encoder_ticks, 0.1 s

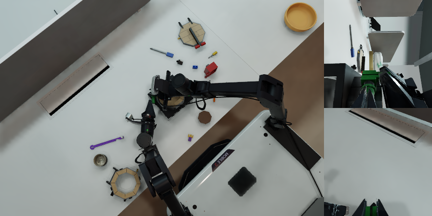R joints 34 115 79 9 -5 -5, 477 32 118, 66 57 -49, 65 -76 1, 14. L joints -18 123 46 78 30 -85, 451 72 94, 68 -73 0, -5 -4 100, 3. Camera 204 200 1200, 17 -13 -98, -69 -73 -2
2435,3360,2947,2147,1987,1994,14,1849,3446,2577,2941,2392,1078,3

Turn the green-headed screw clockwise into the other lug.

2435,3360,2947,2147,1988,1994,0,1839,3443,2577,2933,2398,1411,3
